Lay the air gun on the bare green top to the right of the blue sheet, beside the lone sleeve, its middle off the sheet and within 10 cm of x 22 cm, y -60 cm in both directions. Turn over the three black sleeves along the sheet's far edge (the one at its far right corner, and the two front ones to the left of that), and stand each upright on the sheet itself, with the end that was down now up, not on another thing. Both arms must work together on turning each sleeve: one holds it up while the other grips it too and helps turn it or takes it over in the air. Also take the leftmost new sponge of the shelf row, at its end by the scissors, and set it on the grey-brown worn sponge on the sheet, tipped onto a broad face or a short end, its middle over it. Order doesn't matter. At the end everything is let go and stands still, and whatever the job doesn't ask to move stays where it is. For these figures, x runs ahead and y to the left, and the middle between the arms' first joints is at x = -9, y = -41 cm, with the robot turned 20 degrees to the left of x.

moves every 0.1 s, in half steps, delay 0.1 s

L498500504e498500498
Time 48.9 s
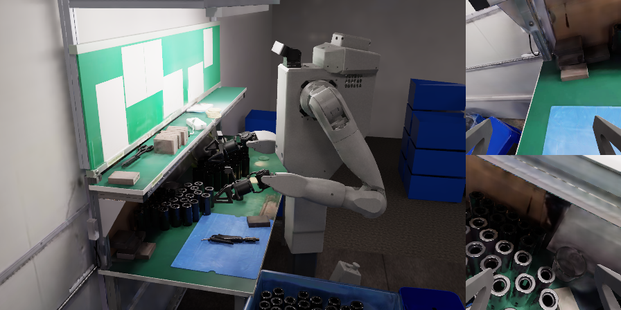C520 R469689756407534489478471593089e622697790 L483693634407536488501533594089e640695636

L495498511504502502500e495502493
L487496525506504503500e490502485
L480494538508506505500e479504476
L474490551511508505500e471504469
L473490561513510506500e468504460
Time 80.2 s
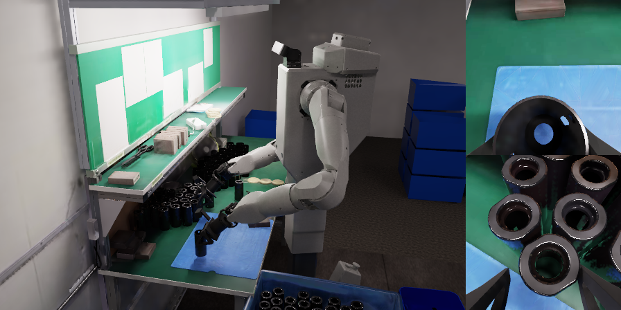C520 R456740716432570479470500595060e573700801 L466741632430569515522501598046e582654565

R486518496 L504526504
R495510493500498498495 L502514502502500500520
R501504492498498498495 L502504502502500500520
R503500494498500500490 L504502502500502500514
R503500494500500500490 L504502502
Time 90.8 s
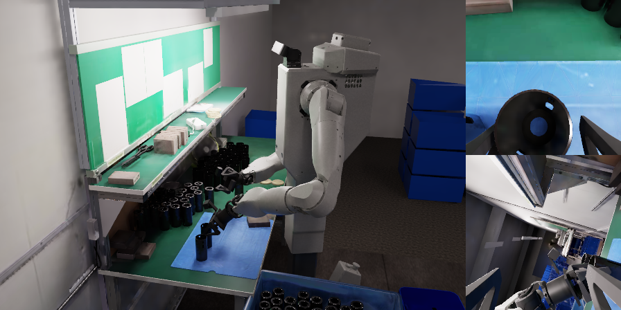C520 R486707713441477423467594497076e612695805 L474740658430570516522499597065e578664573

L499458508498502500500
L493454529498504500500
L491454541
L478470554502506502500
L469490559500508500500
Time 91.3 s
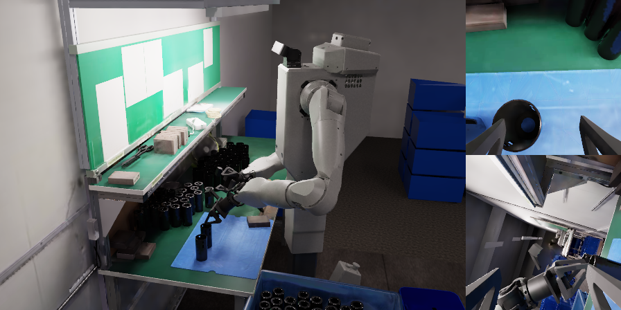C520 R486707713441477423467594497076e612695805 L474730662430570518525500597065e578662572

L464494570500510500500
L474492549
L475492548500506500500e476530534
L472496553500506500500e472534539
L464496567500506502500
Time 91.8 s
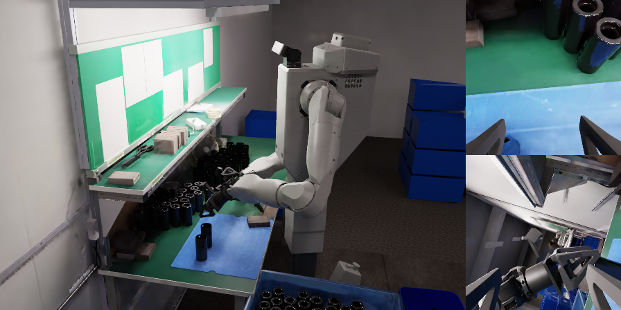C520 R486707713441477423467594497076e612695805 L466728675431570521531501595065e569670580

L482498554502506500500
L478496552500506500496
L468494551498506500500
L461492558500508502500
L474490553502506502500
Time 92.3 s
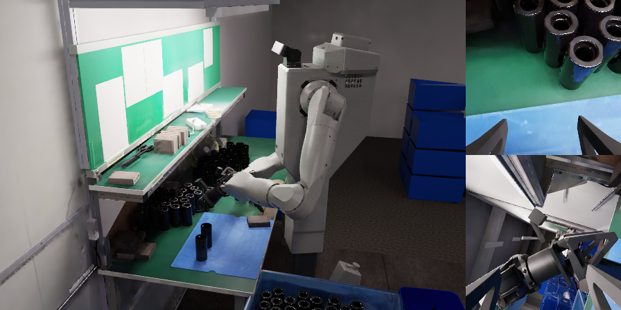C520 R486707713441477423467594497076e612695805 L461729688433570525535501594061e562675588

L481494542500506500500
L482498534
L483498530500504500500
L485494529
L487494523
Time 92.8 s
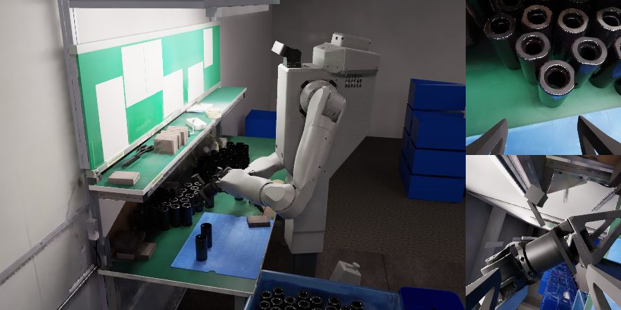C520 R486707713441477423467594497076e612695805 L457728697434570528539500592061e556678594

L490498517498502500500
L492500515
L490498515500504500500
L490498515
L491498513e496510516
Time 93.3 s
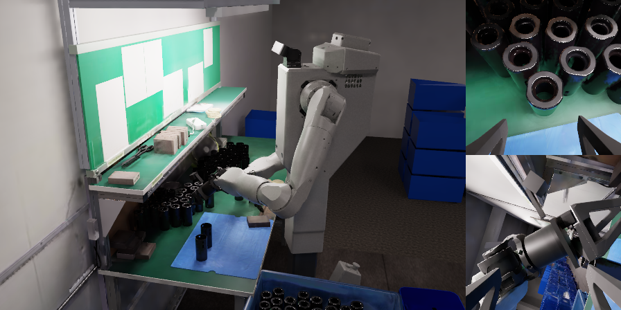C520 R486707713441477423467594497076e612695805 L455728702435570530541499591061e553679598

L493498509e500510514
L497498508
L504504502
L504506500
hold
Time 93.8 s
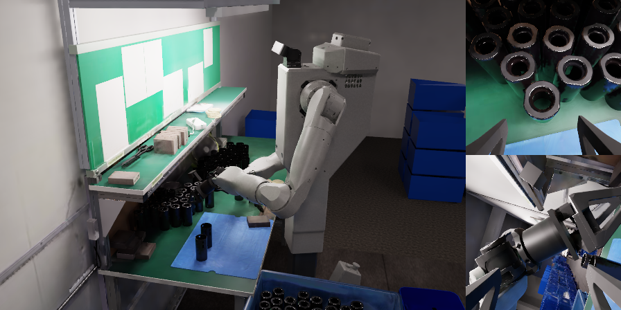C520 R486707713441477423467594497076e612695805 L453726703434569530541500591061e553680600

hold
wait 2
L490520503
L479542508
L473552511
L472546515
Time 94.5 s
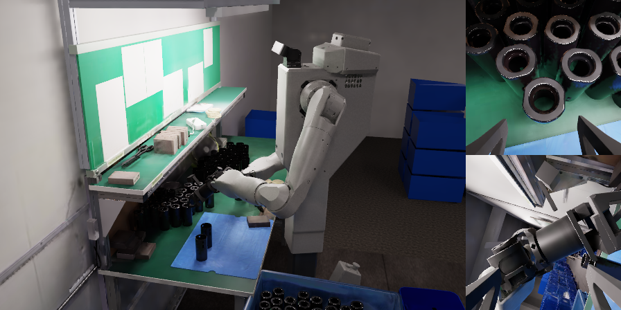C520 R486707713441477423467594497076e612695805 L452733703435570530542500591061e552681601

L474536515
L474530513
L479520510
L483512508
L489504505500500502495
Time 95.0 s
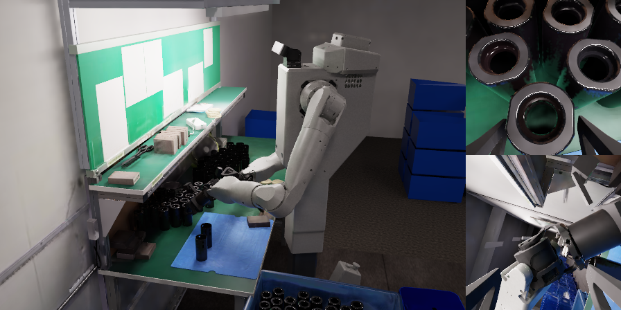C520 R486707713441477423467594497076e612695805 L447743706436570530542500591061e550683607

L492496503500500502495
L494494501500500502490
L494494501500500502490
L496494502502500502490
L496494502502500500490
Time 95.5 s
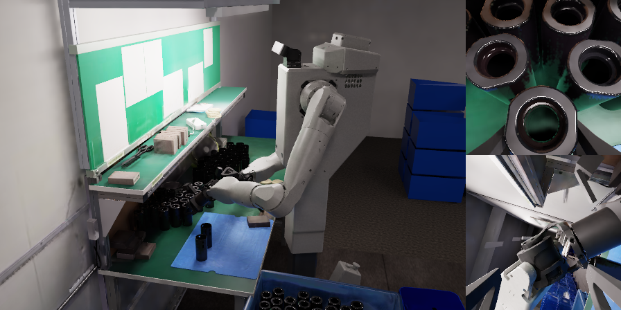C520 R486707713441477423467594497076e612695805 L447744706435570530542501591047e549683608

L496496500500500500490
L498498500500500500495
L498498500500500500495
L502470500500500500495
L506440499502500500505
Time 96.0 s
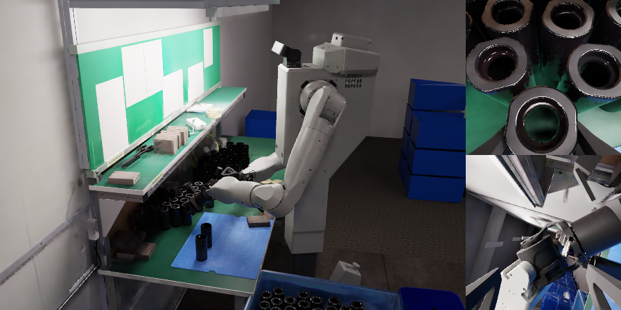C520 R486707713441477423467594497076e612695805 L446743707435570530542500591046e549683607

L521410496512498501500
L532402483518498502500
L545428473526496501500
L554454468532496500500
L559474472534498498500
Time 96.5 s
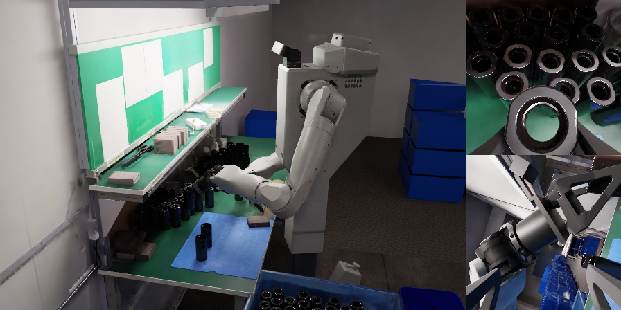C520 R486707713441477423467594497076e612695805 L451720705433563540541486590046e554680598

L553474472534496498500
L541472474536496500500
L537478478536496500500
L534486480534496498500
L534488482536496498500
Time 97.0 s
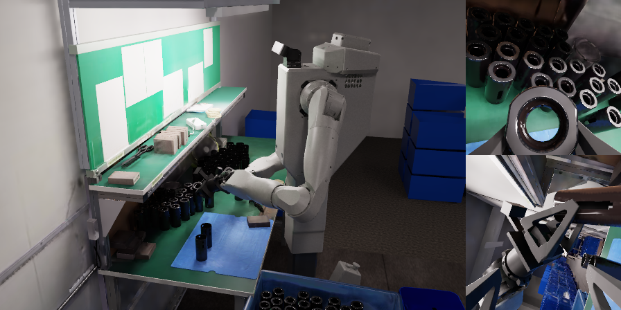C520 R486707713441477423467594497076e612695805 L461713701432547556539457582046e569677588

L532490485536496498500
L530492485536496498500
L528494487536496498500
L526496487536496500500
L523498488534496500500
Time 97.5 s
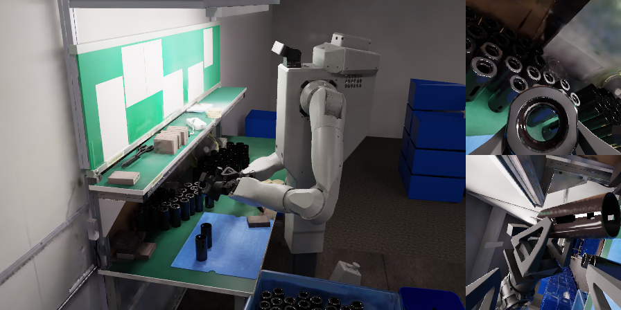C520 R486707713441477423467594497076e612695805 L468708698430525567537432563046e580677584

L524500487534496498500
L524498487536496498500
L521498488536496498500
L521500488536496498500
L521498488536496498500
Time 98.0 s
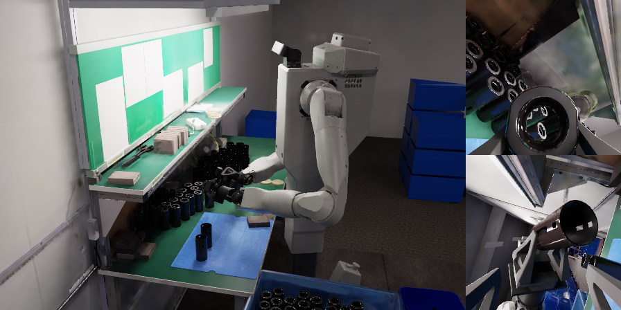C520 R486707713441477423467594497076e612695805 L473705695428502570535415539046e588679584

L515502496522496498500
L512502497518498500500
L512496497522498500500
L511494493524496501500
L513496495524496499500
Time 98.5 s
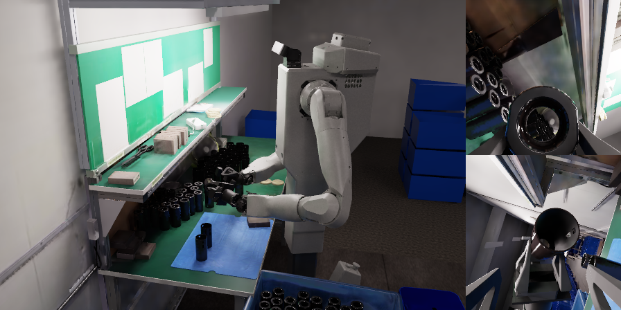C520 R486707713441477423467594497076e612695805 L476704693427487567535408520046e594682587

L517498496524498499500
L517500496524498499500
L508500497514498500500e518512516
L504502500
hold
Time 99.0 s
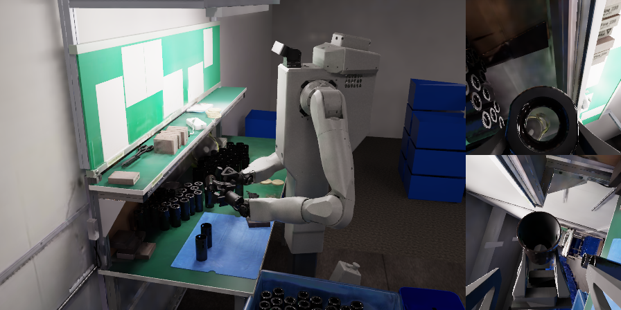C520 R486707713441477423467594497076e612695804 L478703692425476562534406505046e598685591

hold
hold
R488494485
R473486467
R465480456500500500495
R463478454498500502495
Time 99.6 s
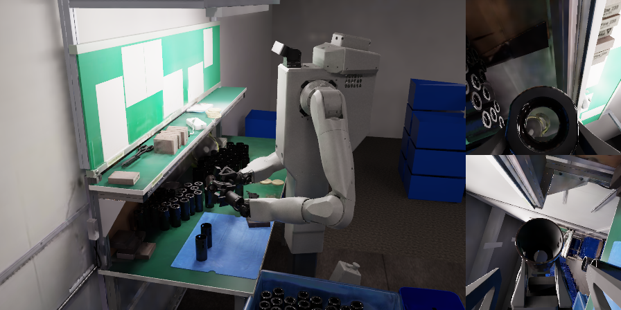C520 R482705709440476423467594497074e609697802 L478703692425476562534406505046e598685591

R470484460498500500491
R473490467500500500494
R481492474
R486496478
R491498489500500498495
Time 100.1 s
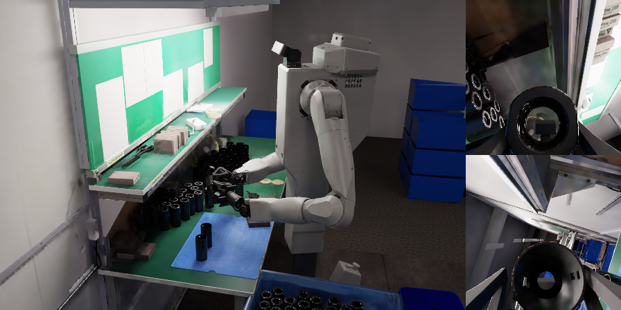C520 R476701702440475424466594496065e603700796 L478703692425476562534406505046e598685591

R499502494500500498495
R502504496500500498490
R502504498500500500490
R500504498500498500490
R502500498500498500490
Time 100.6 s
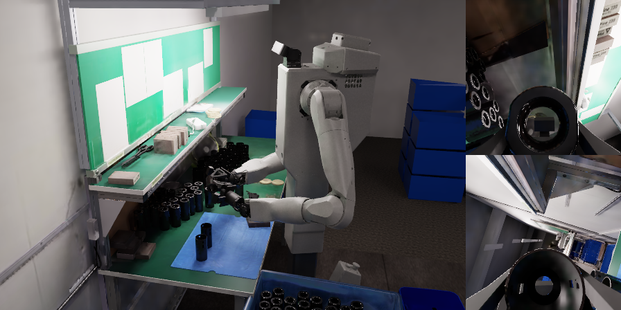C520 R475702702440476424466594497049e603701795 L478703692426476562534406504046e599685591

R502500498500500500490
R502502498500500500495
R500500498500500500495
R500500498500500500495 L498502498500500500518
R500500498500500500505 L498500500500500500518
